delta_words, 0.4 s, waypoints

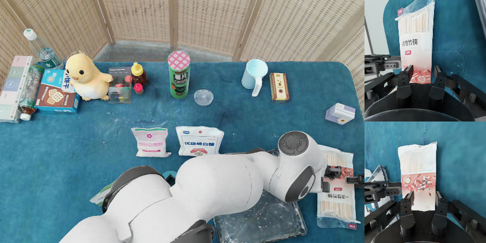R 578 838 107, -60 79 13, 77 62 -15, 46. L 472 838 129, 61 79 -12, -77 62 16, 46. Camera 872, 0 93 36, 100 0 0

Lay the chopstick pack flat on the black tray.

R left 14 up 2 away 2 tipaway 0 close 1 L right 4 up 2 tipaway 0 close 1
